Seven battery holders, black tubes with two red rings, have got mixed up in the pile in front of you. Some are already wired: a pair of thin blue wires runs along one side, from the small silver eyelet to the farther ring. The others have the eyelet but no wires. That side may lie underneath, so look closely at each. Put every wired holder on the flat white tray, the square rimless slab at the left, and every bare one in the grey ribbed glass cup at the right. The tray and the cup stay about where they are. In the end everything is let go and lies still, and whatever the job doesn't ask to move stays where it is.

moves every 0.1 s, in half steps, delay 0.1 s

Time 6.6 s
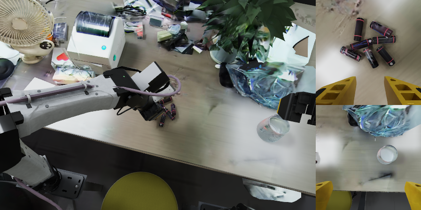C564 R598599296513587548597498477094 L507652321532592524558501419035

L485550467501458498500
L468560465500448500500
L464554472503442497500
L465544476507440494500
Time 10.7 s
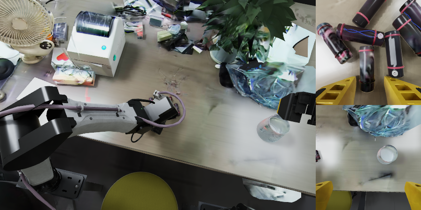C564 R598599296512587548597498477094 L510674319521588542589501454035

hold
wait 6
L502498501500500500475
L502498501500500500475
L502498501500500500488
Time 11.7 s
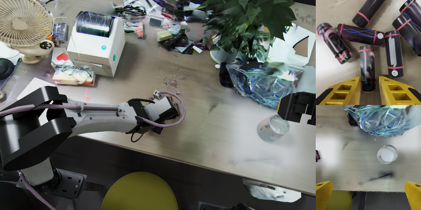C564 R598599296512587548597498477094 L510674319521589542589501454020

L500500500500500500493
L500502500500500500493
L500502500500500500493
L500488502501500498490
L502474501503500495490
L505452503506500490490
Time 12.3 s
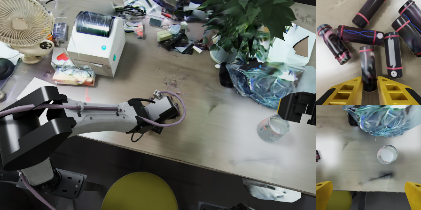C564 R598599296512587548597498477094 L510674319521589542589501454018

L507430504509500487490
L512404505513500480490
L515386509518500475490
R480512501502500508500 L512402505508500467490
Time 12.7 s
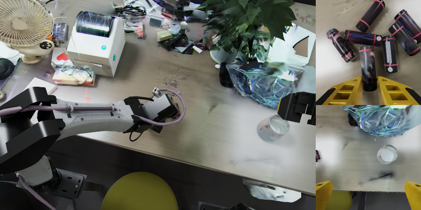C564 R598599296512587548597498477094 L510669319523588542589500454018

R459524500502498516500 L506426500498500461490
R436532502508498531500 L503450495487500458490
R423526505513496542500 L494470483479502460490
R415524505515496550500 L494476475475504459490
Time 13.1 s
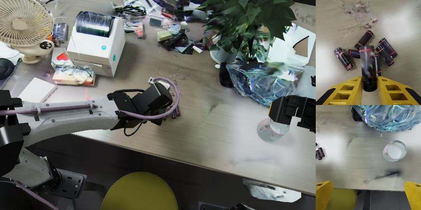C564 R593605296505588546597507477094 L513656322540580545587482454018

R409526509516494554500 L497472472473504457490
R405528510515494558487 L499468471472506456490
R403526508515494558487 L500468469472506456490
R403524508513492561485 L500470467470506456490
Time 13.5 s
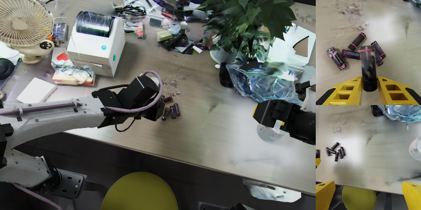C564 R583612297483584551592531478085 L512652322557574537581459457018

R403522506511492561491 L499470465468508456490
R403522508511492561486 L497470466468508456490
R403522508510492562490 L497468464468508456490
R404520506508490562486 L498468461468510456490
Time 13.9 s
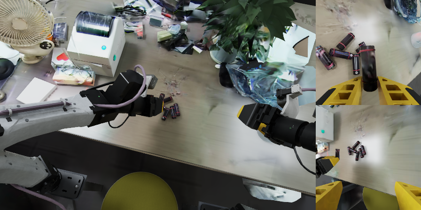C564 R571619299461573556581556483066 L513649321572563528569438462018

R406520503506490563490 L498468459466510457490
R406520503504490563486 L495470458466512457490
R405520501502490564491 L495470456465512459490
R407520499500488564490 L493472454465512459490
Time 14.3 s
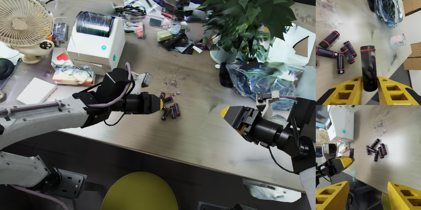C564 R558625303441555559563577490048 L513644319586548519552420469018

R410522496494488566494 L493470454465514459490
R412524496490486565500 L491476455461514462490
R413528498486486566500 L491482455460516465490
R417532498479484563500 L491494455459516467490
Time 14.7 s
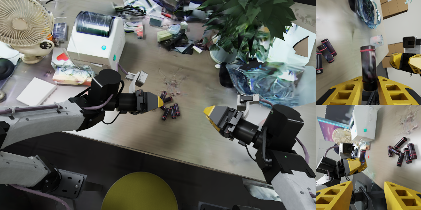C564 R546628307426529560540592505040 L514637317596527512529407475018

R425536496469486557500 L489506455456516474490
R443532496466488546500 L488514460459514484490
R454526499470490535500 L487514464465512490490
R462518504477494524500 L488512470471510491490
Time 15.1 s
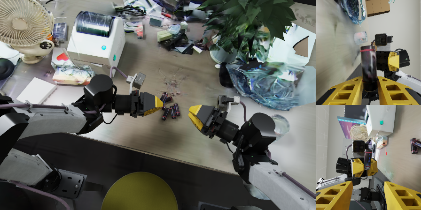C564 R535632309417510554515599505040 L514634314599511504511402486018

R464512505484494519500 L489510474478508493490
R470510505489496513500 L490514476478508495490
R477508508490500511500 L490512478483506496490
R479506507494500508500 L491512480485506498490
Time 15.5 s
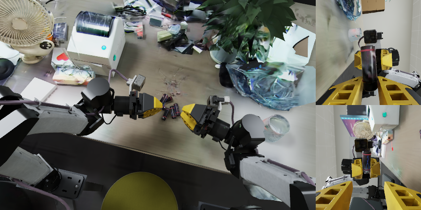C564 R530633310414505550505600499040 L513633312600505500505400493017

R480502509496500507500 L491514480485506498490
R480502511498502507500 L491512480487506497490
R482500511500502506500 L491514482485506498490
R488498509 L492514484488504501490
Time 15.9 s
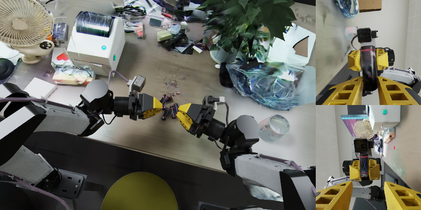C564 R527635311413503549502600497040 L513633311600501499501400496017

R494496508 L490514484488504503490
R496494507 L490512484492504502490
R495492505 L490512484492504502490
R495494505 L495506487
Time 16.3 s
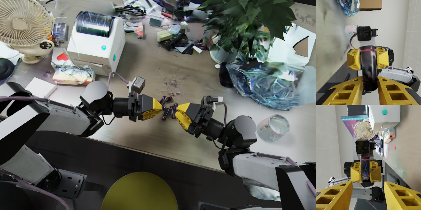C564 R527635311413502550500600496040 L513634311600501498501400499017

R497494505 L496502493
R499494504 L499498496
R499494504
R499494504
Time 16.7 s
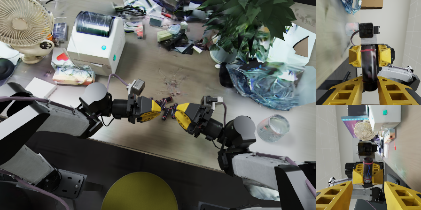C564 R526635311414502550500600496040 L512635309600501497502400502017

R499496502
hold
hold
L500498500502500500504
R493508498499504488500 L476500502503498503500
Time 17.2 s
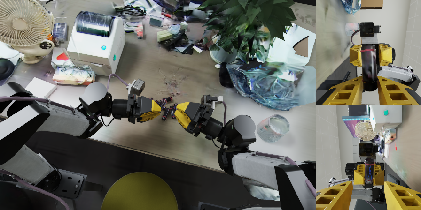C564 R526634312414502550500600497040 L512635309600501497501400502017

R487516497497508474500 L450502507506498507490
R488506495504510466500 L426498511514496515490
R492484502519512462500 L420492508524498521490
R498482507522512465500 L430484501534500518490
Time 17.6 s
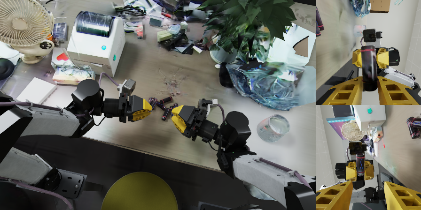C564 R523640310416518551512598485040 L503638312599511501511401508017

R498490507520512464500 L430480501543504516490
R500498506515512461500 L427486506542504520490
R500494506514512465500 L433480511546504517490
R501490510516512465500 L437462520556508517490
